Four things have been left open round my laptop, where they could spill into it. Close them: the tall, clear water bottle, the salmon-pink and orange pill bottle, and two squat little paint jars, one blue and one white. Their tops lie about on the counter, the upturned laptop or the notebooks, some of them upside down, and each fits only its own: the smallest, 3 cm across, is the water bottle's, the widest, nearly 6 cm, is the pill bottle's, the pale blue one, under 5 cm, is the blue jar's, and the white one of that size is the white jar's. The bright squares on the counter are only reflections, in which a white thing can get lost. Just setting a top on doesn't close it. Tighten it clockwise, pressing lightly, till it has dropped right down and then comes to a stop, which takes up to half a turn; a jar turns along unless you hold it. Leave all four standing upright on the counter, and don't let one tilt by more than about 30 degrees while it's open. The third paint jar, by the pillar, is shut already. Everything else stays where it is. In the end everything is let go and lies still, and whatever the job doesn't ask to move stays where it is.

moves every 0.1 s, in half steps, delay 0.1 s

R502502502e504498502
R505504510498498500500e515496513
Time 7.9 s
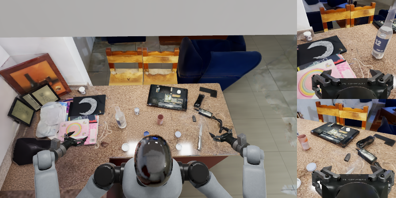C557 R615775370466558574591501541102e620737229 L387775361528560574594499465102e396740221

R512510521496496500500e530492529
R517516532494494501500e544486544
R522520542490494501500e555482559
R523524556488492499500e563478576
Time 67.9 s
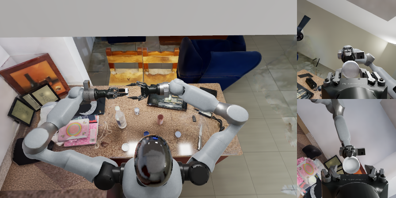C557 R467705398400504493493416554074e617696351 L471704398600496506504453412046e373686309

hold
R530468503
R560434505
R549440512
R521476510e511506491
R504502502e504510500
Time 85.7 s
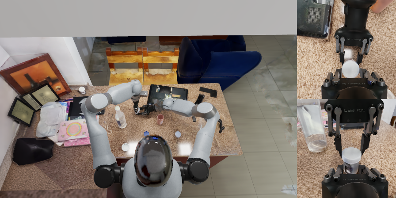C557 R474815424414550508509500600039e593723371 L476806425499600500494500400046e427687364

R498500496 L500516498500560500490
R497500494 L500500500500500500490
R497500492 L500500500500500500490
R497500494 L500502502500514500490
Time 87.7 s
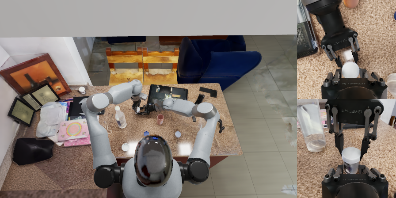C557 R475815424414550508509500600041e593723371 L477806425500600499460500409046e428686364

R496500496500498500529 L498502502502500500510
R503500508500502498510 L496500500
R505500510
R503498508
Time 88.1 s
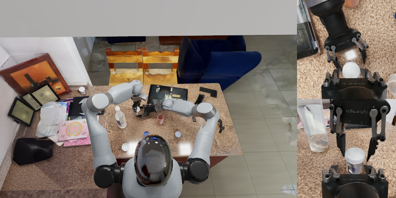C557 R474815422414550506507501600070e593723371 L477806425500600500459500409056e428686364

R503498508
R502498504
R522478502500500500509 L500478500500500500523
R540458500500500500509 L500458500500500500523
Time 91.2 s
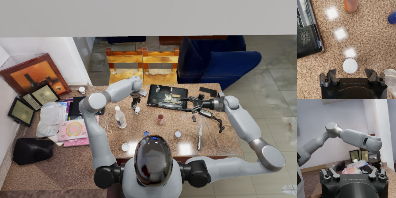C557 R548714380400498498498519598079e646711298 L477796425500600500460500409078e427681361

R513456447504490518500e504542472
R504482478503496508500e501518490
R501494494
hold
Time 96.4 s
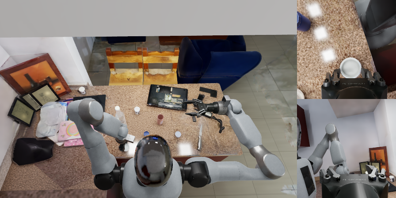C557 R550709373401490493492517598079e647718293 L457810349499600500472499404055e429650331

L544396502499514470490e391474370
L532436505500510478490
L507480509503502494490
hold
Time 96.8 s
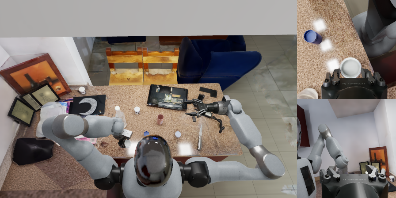C557 R550709373401490493492517598079e647718293 L463797349512599499466503406055e417646315

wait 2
L533492515507506489490e482506496
L616458553524520460490e445520485
L704396581545534428490e408540474
L736332579554538410490e391554464
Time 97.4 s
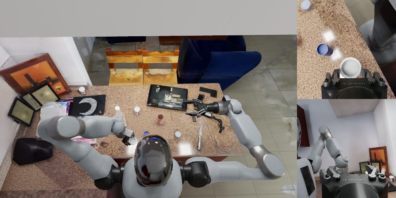C557 R550709373401490493492517598079e647718293 L485787359540591512459529413055e409650312

L702304548550534416490e403558467
L625348519533524443490e436544478
L548432502514510477490e473520490
L510484501
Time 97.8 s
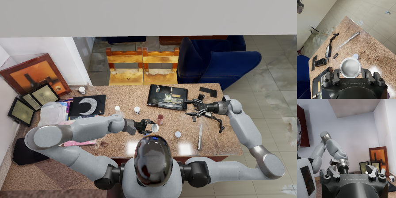C557 R550709373401490493492517598079e647718293 L513759365575562521466565432055e395657308

hold
hold
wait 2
L523474514509506493490e499506512
L576406543529520472490e499514538
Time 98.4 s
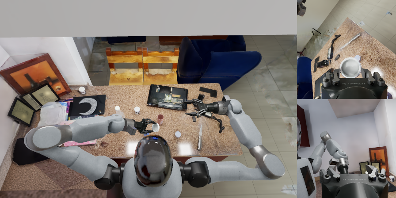C557 R550709373401490493492517598079e647718293 L515757366576561522466567434055e394659310

L629326560547534448490e502526566
L640276549550540434490e503534579
L610280522542538437490e504536573
L562346508528526458490e502528548
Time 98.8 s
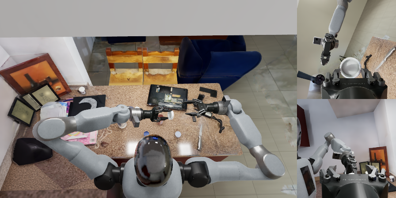C557 R550709373401490493492517598079e647718293 L540716373598518511486594467055e394663320

L522434504512510483490e500514522
L506486503
hold
hold
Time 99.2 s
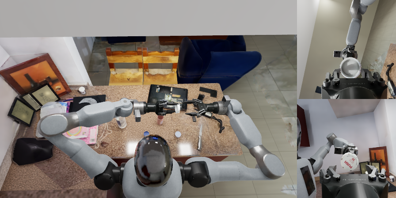C557 R550709373401490493492517598079e647717293 L543708374599511507492596473055e394666325

hold
R476498498e500494504
R434494492e499478512
R419494485e497470514
R451500484e497482508
R485502493
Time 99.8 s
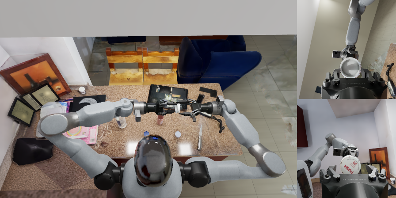C557 R539708372401489493492516598079e647714294 L543708374599510507492596473055e394666325

hold
hold
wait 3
R500500500500500498460
R500500500500500500460
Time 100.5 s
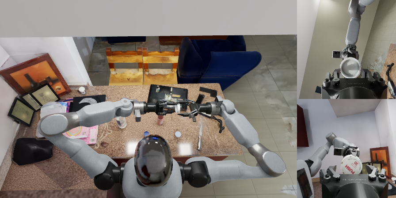C557 R539708372401490493492517598069e647714295 L543708374599510507492596473055e395666325

R500500500500500500460
R500500500500500500460
R500500500500500500460
R500500500500500500460
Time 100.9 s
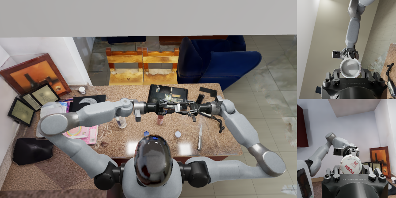C557 R539708372401490494492517598055e647714295 L543708374599510507492596473055e395666325

hold
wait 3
L500500500500500500530
L500500500500500500530
L500500500500500500527
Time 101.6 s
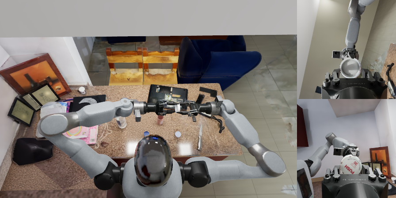C557 R539708372401490494492517598055e647714295 L543708374599510507492596473075e395666325

L500500500500500500510
hold
hold
hold
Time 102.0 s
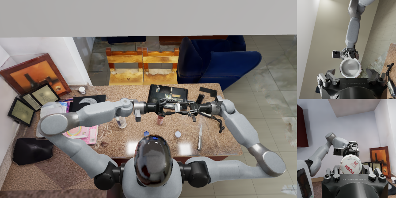C557 R539708372401490494492517598055e647714295 L543708374599510507492596473084e393666323

hold
L470468497
L440434497
L454444500
L484480503e483512486
Le494510503
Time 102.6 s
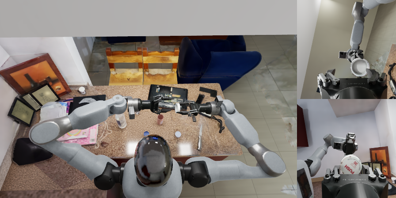C557 R539708372401490494492517598055e647714295 L536700373599510507492596473084e388667316

hold
hold
hold
L495532516480496496500e501510516
L482606549435484488500e502528548
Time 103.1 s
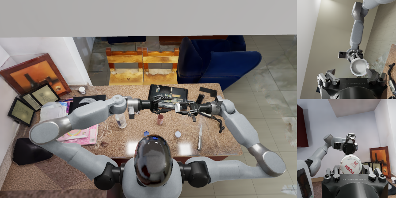C557 R539708372401490494492517598055e647714295 L536701374599509508494595469084e388670319

L466678569401472483500e506544571
L467668549417474488500e505540561
L485584515462488497500e501520528
L498518500492498499500
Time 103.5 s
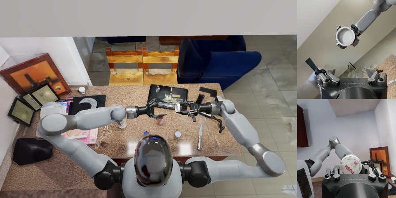C557 R539708372401490494492517598055e647714295 L530728384598508519509567426084e388675328

hold
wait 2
L499512510492496497500e503504508
L497548532474486496500e512512527
L491602553454474496500e521524552
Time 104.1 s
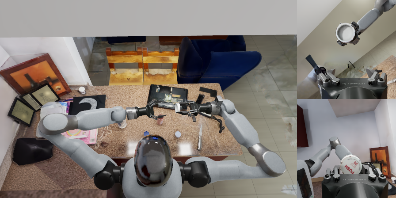C557 R539708372401490494492517598055e647714295 L530731387597507523514560421084e390678332

L478660564438464498500e530538569
L467704557429458504500e535550577
L456728538429456510500e537558578
L451722510435460512500e534560567
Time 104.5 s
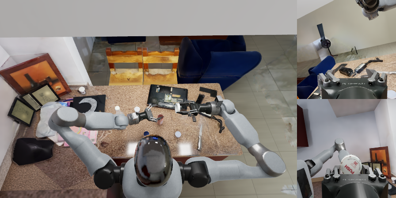C557 R539708372401490494492517598055e647714295 L524769399587524543539519410084e395685344

L453688490449468513500e527554553
L467622485469480509500e517536532
L487550491488492503500e509516513
L496510500
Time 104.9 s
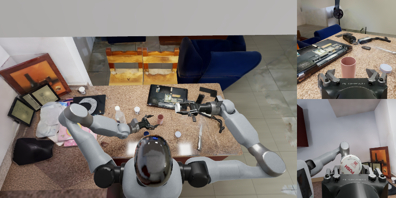C557 R539708372401490494492517598055e647714295 L517795397578541548552500415084e400693353

hold
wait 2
L515528517e522518524
L548576543e563560562
L562588546e572576569
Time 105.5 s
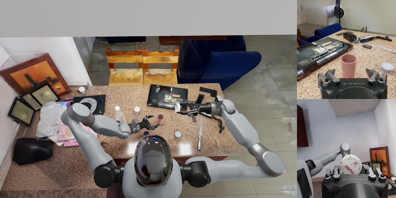C557 R539708372401490494492517598055e647714295 L522802400578541547552499415084e404697356

L536546529e539544534
L509508515
L501496506
L502498502
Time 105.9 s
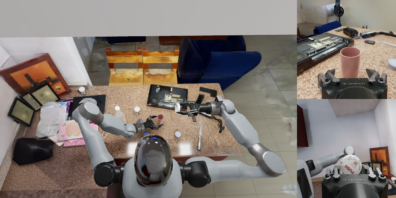C557 R539708372401490494492517598055e647714295 L526808404578541548553500415084e411704363

hold
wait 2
L500498500500500500460
L500498500500500500460
L500500500500500500460
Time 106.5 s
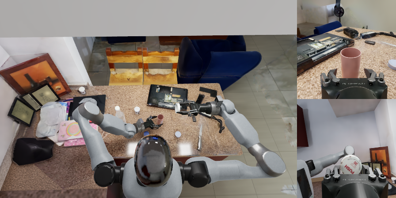C557 R539708372401490494492517598055e647714295 L526808404578541548553500415055e411704363

L500500500500500500460
L500500500500500500460
L500500500500500500460
L500500500500500500460
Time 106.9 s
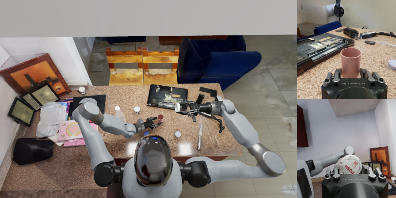C557 R539708372401490494492517598055e647714295 L526808404578541548553500415048e411704363

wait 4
R498506502500500496490e500496502
R491524509505500486490e497482510
R482550520512502475490e494462522
R477574532519502464490e489444531
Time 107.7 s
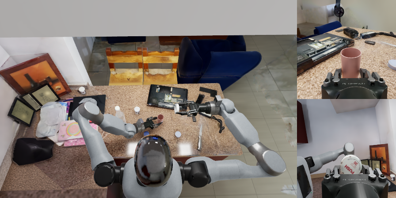C557 R537713373400499494493513599055e646709298 L526808404578541548553500415048e411704363

R477594538524500454490e482430543
R480606544529496446490e473418554
R488618549535490441490e462410565
R493620554542482439490e449404574
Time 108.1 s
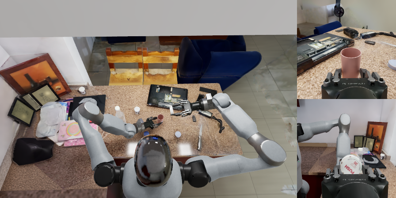C557 R533734382407537495491493599055e640695307 L526808404578541548553500415048e411704363

R499618556544476438490e437404581
R503614558546468436490e424408586
R503604556546458438490e410416590
R499592554541448441490e397424591
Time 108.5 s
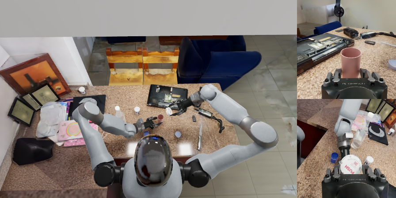C557 R534758393434575496461471587055e626677323 L526808404578541548553500415048e411704363

R494582550539442447490e390436588
R486574547535438451490e384448582
R478568538528436454490e381460576
R471560532524436458490e381470568
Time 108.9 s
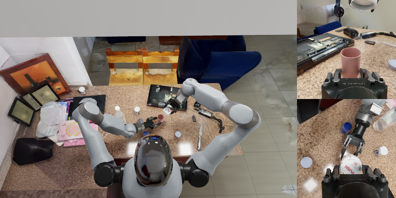C557 R532773402468595496418474552055e604666339 L526808404578541548553500415048e411704363

R468554523519438464490e388480558
R467548515513444469490e397490547
R469542509508452473490e408496538
R473532508506460478490e425500529
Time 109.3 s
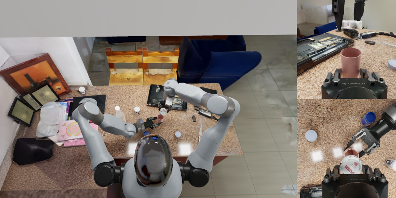C557 R527783406492600499401493512055e585662349 L526808404578541548553500415048e411704363

R478524504503470484490e446502521
R486514505503482492490e467502511
R492506503500492498490e488502505
hold
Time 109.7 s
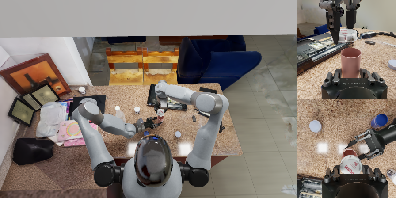C557 R523786406499600500400499497055e576662352 L526808404578541548553500415048e411704363

hold
hold
hold
R501516492e502504504
R504544474e505510509
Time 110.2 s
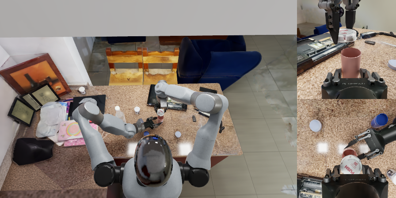C557 R524787407500600500400500498055e576663352 L526808404578541548553500415048e411704363

R503552464e505512509
R504532472e505508507
R503510492
R502502500
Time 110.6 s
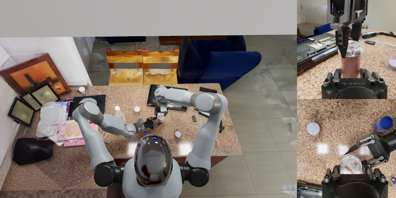C557 R524793402500600500400500497055e576664354 L526808404578541548553500415048e411704363

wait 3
R498504500
R498508498
R500510498e533528515
R500506498e541534518
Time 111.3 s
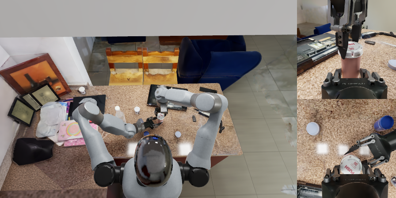C557 R525794402500600500400500497055e578666355 L526808404578541548553500415048e411704363

R496508498
R498508500
R500510500e521524512
R500506500e527528512
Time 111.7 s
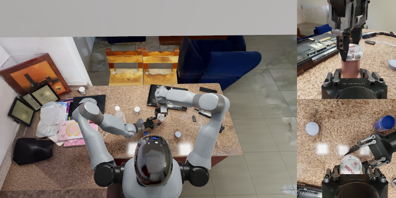C557 R524796402500600500400500497055e582670357 L526808404578541548553500415048e411704363

R498506500
R498510500
R500500500
R500500500
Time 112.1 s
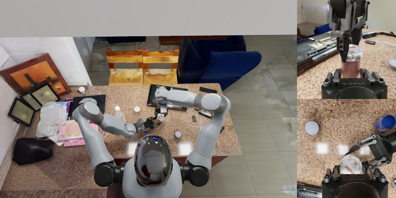C557 R524796402500600500400500497055e585672358 L526808404577541548553500415048e411704363

R500498500
hold
hold
R500500500
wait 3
R500506500500524500490
R500508500500550500490
R500506500500560498490
R500504500500560498490e506510505
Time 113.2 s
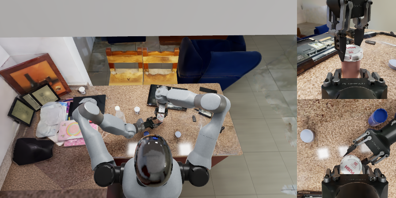C557 R524797402499600499404499527055e585672358 L526808404577541548553500415048e410704363

R500500500502558498490e512514505
R498502502502558502490
R498506502500558500490
R498508504500558500490
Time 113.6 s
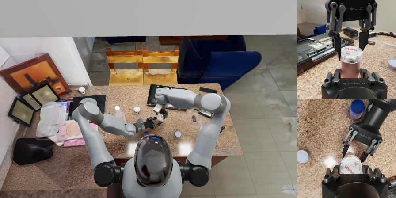C557 R524798402500600500424500566055e585674359 L526808404578541548553499415048e410704363

R498506504500558500490
R498506504502560500490
R498506504502560500490e512514505
R498506504502558500490e508510505
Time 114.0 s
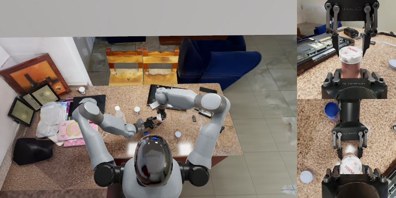C557 R524798402500600500460500592055e586675359 L526808404577541548553500415048e410704363

R498504502500544502490
R500504502500530500490
R500504502500526500490e482484496
R498504502502526500490e474476494
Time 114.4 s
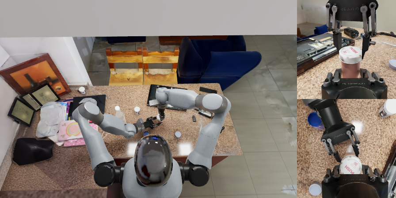C557 R524798402499600499488501599055e586675359 L526808404577541548553500415048e410704363

R500502504502524498490
R500500504502524498490
R500502504502530500490e449458485
R500502504502534498490
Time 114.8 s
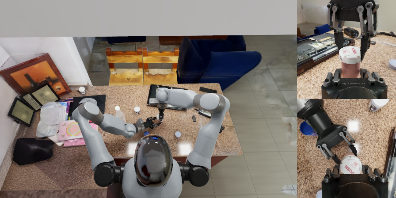C557 R524798402499600500509501600055e581670357 L526808404577541548553500415048e410704363

R502502504502536498490
R500500502502538498490
R502500502502540498490e428462477 L502498498
R502500502500542498490 L502498496
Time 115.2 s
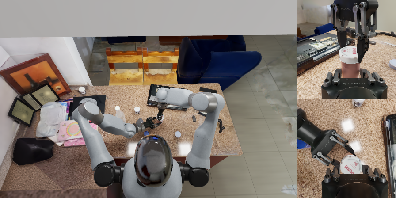C557 R524798402499600500538500592055e570663354 L526808404577541548553500415048e410704363

R502500504500524498490 L502500496
L502500496
R500500500 L502498498
L502498496
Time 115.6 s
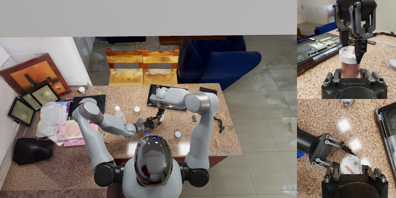C557 R524798402500600500548500588055e564660352 L526808404577541548553500415048e410704363

L502500496
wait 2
R500498502500496500490
R500494502
R500492502500494500490
R500490504500492500490
R498490504502492500490e489492491
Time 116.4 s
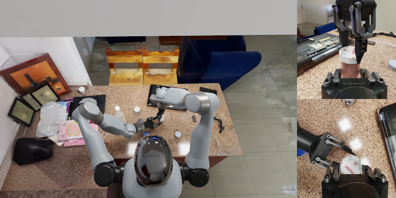C557 R525797402501600499545501589055e564660351 L526808404578541548553500415048e410704363

R496488504502492500490e489490491
R496490504502494500490 L498504502
R500500500500500500490 L496504502
L496506502
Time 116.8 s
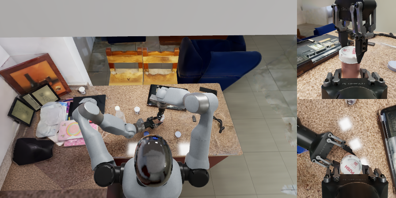C557 R525797402501600499542500591055e563659351 L527807404578540548553500415048e410704363

L496506502
L496504502
L496504502
R498500502500504500490 L496504502
R494504501502512500490 L496504502
